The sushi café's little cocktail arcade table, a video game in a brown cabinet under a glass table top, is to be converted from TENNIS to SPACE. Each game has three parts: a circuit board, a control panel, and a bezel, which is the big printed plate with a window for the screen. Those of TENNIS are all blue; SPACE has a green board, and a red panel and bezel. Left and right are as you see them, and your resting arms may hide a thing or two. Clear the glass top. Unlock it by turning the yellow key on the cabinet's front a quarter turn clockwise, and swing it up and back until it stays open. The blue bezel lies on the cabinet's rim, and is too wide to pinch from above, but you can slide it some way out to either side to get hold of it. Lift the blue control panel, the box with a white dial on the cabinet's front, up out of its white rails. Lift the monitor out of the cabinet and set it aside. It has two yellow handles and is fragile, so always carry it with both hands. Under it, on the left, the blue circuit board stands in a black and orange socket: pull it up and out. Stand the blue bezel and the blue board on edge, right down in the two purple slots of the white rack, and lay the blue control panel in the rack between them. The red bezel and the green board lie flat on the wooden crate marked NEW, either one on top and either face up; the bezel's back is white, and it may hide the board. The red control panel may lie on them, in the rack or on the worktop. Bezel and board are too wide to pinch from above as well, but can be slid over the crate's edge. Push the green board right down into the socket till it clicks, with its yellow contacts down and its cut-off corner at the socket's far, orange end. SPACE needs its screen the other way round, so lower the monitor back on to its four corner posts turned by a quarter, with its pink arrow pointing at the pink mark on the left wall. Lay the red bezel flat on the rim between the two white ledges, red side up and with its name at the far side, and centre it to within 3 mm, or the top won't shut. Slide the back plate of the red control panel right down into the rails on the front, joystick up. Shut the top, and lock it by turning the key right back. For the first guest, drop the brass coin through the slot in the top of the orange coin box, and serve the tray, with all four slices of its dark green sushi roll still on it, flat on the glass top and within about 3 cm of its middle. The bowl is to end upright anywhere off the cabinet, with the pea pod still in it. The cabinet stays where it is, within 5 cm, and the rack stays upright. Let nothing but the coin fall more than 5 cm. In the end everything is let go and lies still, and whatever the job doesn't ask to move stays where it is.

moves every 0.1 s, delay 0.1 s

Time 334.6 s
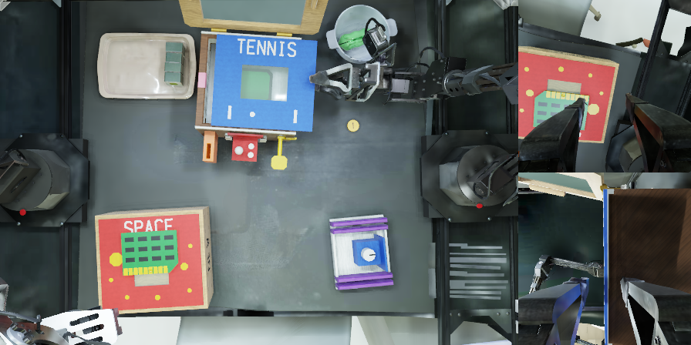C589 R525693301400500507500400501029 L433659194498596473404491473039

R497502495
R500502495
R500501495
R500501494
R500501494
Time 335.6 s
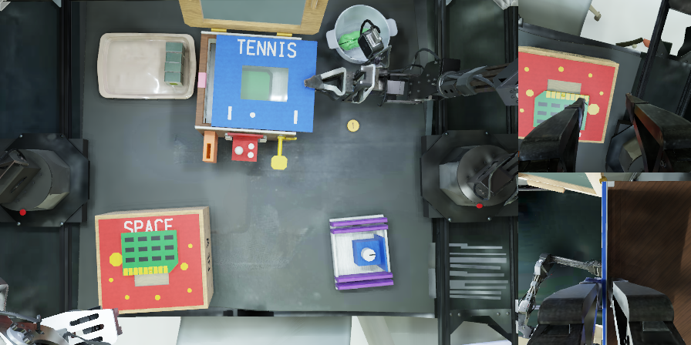C589 R523693300400500506500400501004 L433659194498596473404491473039

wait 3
R503487498
R506475496500499500497
R502462487501494500497
R497455479502490500497
R491459463503483495497
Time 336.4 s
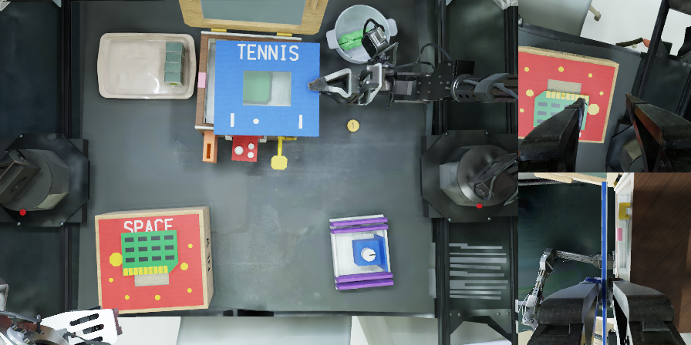C589 R524685296400501501499400504004 L433659194498596473404491473039

R486465450504478491497
R485472442506474488497
R488478442508473487497
R493482444510474487497
R496484446511474487497
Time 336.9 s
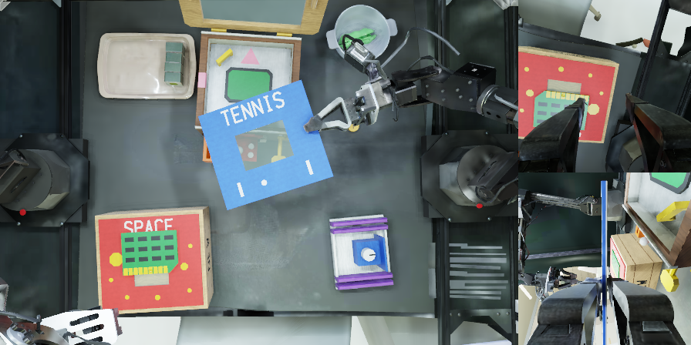C589 R521673269410521462478403498004 L433659194498596473404491473039

R501486447513473488497
R503486449514473488497
R507487448516473488497
R510486449517473489497
R514486449519472490497
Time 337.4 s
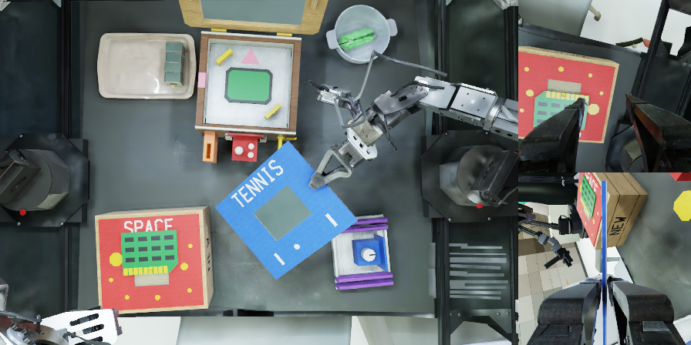C589 R525671245441549436462413469004 L433659194498596473404491473039

R516485450520472490497
R519484450523472491497
R521483451524473492497
R524482452526473495497
R526481453527474496497
